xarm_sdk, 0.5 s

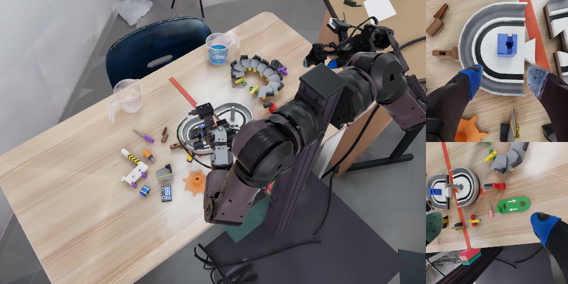R 207 -256 253, 55 24 -80, -22 -88 -42, 93. L 301 81 82, 61 -17 -78, -26 -97 0, 47. Camera -261 462 1105, 43 -31 -85, -59 -81 0
right.set_servo_cartesian([206.9, -256.1, 252.7, -152.4, -25.4, -26.8])
right.set_gripper_position(850)
left.set_servo_cartesian([300.6, 80.9, 82.2, 179.7, -39.2, -14.8])
left.set_gripper_position(433)

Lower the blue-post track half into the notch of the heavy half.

right.set_servo_cartesian([207.0, -255.9, 252.7, -152.3, -25.4, -26.7])
left.set_servo_cartesian([308.1, 76.3, 76.8, 179.7, -39.8, -15.5])
left.set_gripper_position(424)
